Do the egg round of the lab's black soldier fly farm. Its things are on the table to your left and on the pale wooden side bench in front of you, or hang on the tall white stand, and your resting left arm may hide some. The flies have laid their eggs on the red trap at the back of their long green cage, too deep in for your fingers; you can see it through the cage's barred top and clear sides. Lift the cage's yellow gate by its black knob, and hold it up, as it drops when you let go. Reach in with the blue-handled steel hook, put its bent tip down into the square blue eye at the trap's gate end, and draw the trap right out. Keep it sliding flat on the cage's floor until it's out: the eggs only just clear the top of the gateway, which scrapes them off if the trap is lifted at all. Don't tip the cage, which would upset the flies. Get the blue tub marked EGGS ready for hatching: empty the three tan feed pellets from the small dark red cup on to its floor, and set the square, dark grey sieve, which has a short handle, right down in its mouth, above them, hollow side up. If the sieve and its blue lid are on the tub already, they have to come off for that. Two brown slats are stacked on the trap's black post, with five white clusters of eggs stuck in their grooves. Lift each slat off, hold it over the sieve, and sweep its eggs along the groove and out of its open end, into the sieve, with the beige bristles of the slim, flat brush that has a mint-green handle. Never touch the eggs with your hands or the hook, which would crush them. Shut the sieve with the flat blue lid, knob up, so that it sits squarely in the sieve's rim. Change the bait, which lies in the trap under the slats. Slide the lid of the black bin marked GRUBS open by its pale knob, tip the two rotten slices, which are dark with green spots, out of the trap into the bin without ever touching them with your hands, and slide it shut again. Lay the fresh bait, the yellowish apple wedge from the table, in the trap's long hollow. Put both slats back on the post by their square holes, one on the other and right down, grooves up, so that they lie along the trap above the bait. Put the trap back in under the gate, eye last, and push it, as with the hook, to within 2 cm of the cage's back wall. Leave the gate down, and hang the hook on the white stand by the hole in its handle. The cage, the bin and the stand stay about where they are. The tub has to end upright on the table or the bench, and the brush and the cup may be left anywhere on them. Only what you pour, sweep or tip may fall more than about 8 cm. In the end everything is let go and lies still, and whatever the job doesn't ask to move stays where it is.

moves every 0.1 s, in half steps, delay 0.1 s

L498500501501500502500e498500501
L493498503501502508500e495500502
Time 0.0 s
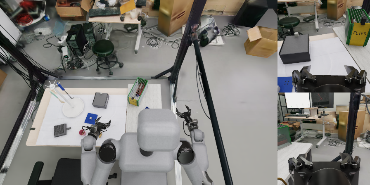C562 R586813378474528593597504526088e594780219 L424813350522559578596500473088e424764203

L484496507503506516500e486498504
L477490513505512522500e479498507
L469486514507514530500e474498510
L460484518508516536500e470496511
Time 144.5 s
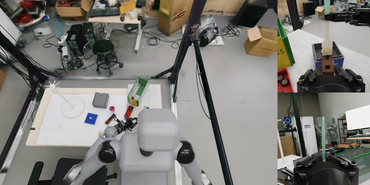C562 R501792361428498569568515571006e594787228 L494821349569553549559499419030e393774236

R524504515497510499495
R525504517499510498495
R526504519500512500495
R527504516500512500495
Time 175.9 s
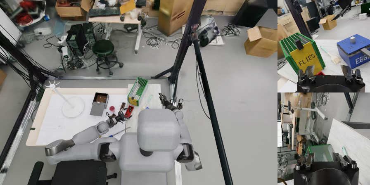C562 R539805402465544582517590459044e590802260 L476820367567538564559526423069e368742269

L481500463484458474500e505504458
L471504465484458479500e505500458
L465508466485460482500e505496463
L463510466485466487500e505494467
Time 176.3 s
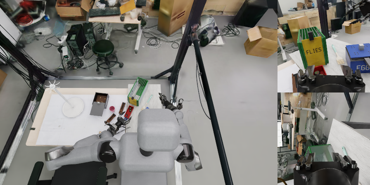C562 R539805402465544582517590459044e590802260 L470821361550536579582508443069e369743262

L464512468485470491500e503492472
L466508474489476494500e503492477
L477508478491482495500e503494481
L485506487496490495500e502498490
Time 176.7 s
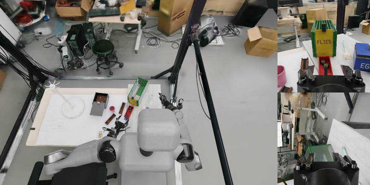C562 R539805402465544582517590459044e590802260 L463823356538541583591501459069e370742257

L498502495e500500496
L497500499
hold
hold
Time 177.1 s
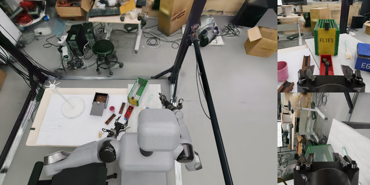C562 R539805402465544582517590459044e590802260 L463823355537540584592499460069e370742256

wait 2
L502514505
L505524511
L506542519
L510554526
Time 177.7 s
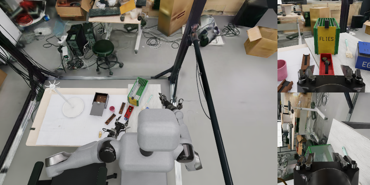C562 R539805402465544582517590459044e590802260 L464827357537541583591499460069e373748253

L509560529
L509556529
L507544525
L505532522
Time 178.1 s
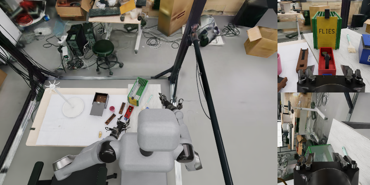C562 R539805402465544582517590459044e590802260 L466838362537541584592499460070e378760250

L506518517
L506514513
L504506505501500502466
L501504502501500502466
